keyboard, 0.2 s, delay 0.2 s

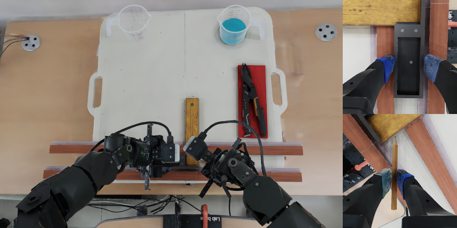R 47 838 91, -17 98 12, 58 1 81, 6. L -71 859 112, 53 85 -1, -2 0 -100, 38. Camera 887, -7 96 27, 100 7 0

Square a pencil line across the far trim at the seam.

R> d5 r8 w19 i4 e3 j4 x6 L> a16 r9 w17 q7 x38
